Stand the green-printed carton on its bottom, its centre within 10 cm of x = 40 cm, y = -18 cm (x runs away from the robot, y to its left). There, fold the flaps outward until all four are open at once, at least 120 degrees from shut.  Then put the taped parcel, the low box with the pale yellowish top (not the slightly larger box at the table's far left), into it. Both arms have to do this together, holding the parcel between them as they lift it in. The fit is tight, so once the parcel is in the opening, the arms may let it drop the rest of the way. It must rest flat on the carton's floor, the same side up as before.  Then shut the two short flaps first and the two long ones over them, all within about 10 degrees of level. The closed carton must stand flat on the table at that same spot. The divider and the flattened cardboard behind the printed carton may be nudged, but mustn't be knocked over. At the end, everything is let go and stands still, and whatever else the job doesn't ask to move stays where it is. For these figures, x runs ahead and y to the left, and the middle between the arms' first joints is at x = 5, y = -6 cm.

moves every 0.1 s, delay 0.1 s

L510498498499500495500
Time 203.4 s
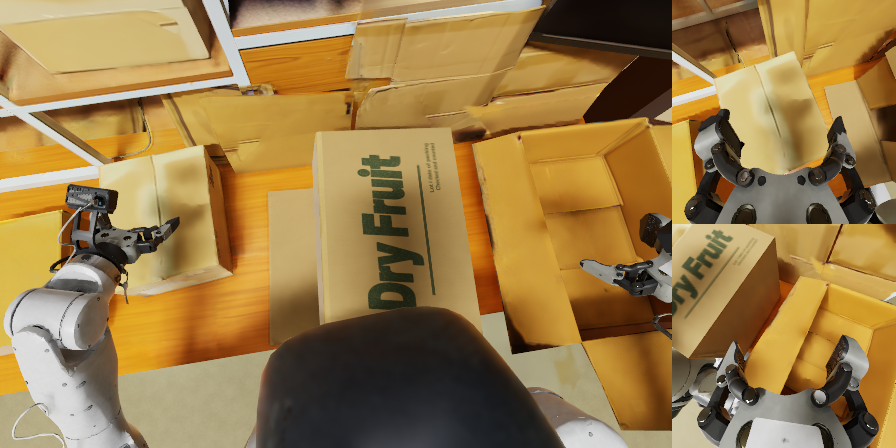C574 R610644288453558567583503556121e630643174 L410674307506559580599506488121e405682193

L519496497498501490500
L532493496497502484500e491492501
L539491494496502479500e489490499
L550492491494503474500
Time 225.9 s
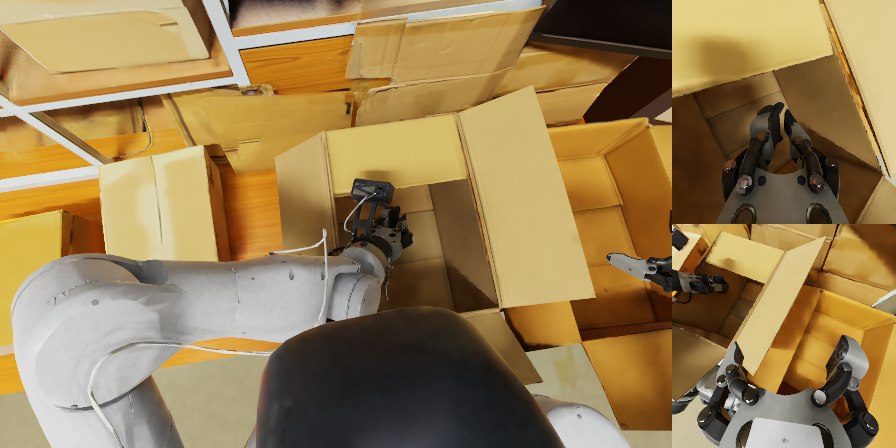C574 R613633288453558567583503556121e630629173 L537678305547560565588462471000e448584253

L503509510
L500504503
hold
hold
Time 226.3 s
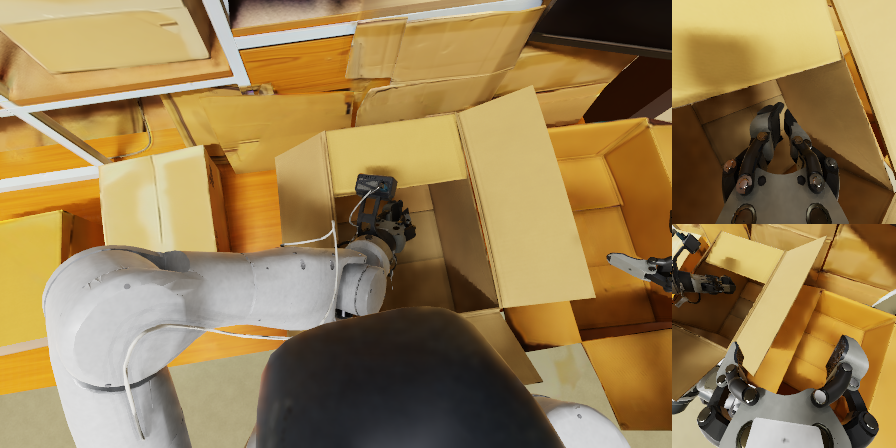C574 R613633288453558567583503556121e630629173 L538681308546559566588462472000e451588256

L505506504
L510511509
L515518516
L517522521
L513514521
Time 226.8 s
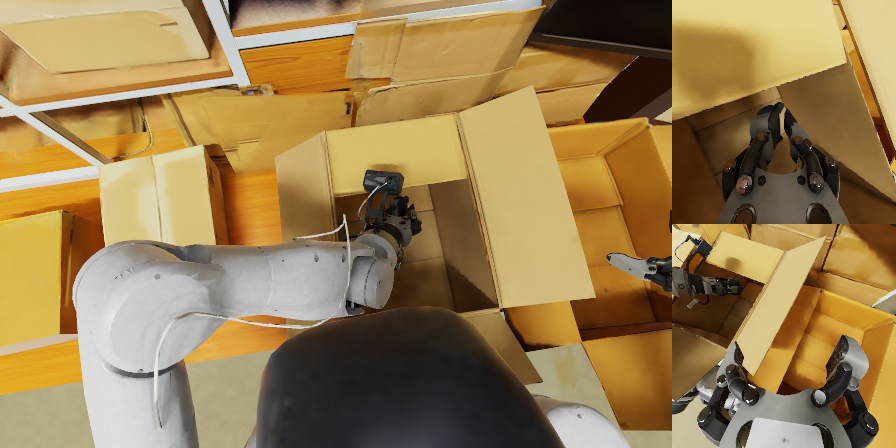C574 R613633288453558567583503556121e630629173 L543686313547559566588462472000e455592258

L509505520e500516508
L504487514e491505503
L501476506
L501464505
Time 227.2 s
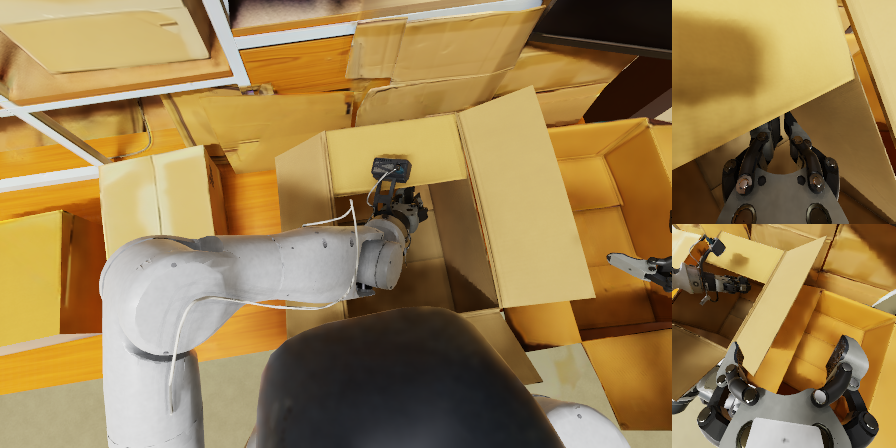C574 R613633288453558567583503556121e630629173 L546686319546560565588462472000e456597261

L499461505
L498453513e484484491
L497449519e483486491
L490448527
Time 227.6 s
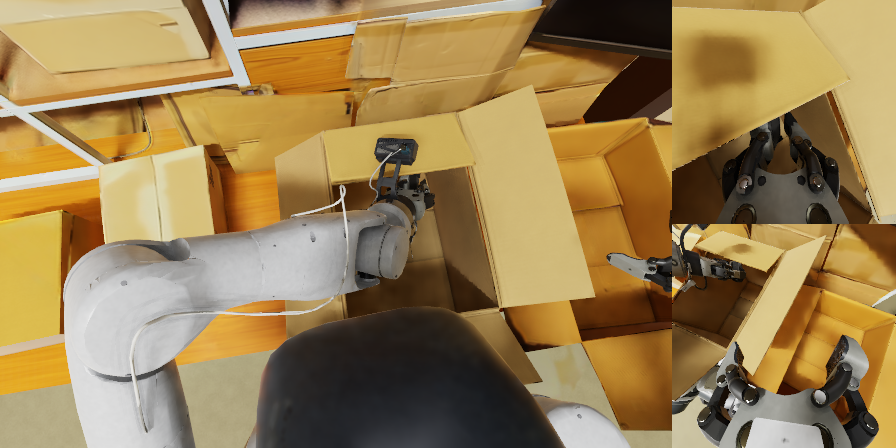C574 R613633288453558567583503556121e630629173 L546668323546561565588462472000e451589256

L483452528502500500500
L480456531506502502500
L480458533510504504500e487492493
L482467540512504504500e493502500
